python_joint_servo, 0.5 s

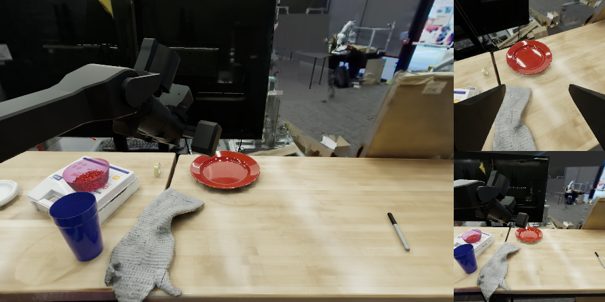R joints -1 71 74 -44 -1 0, 353 -2 269, 76 0 -66, 0 -100 -1, 85. Camera -61 -246 510, 82 30 -48, 36 -93 3
arm.servo_j([-0.011, 1.233, 1.288, -0.773, -0.011, 0.004])
arm.gripper.move(0.085)

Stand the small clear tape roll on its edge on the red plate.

arm.servo_j([0.044, 1.383, 1.404, -0.789, -0.007, 0.011])
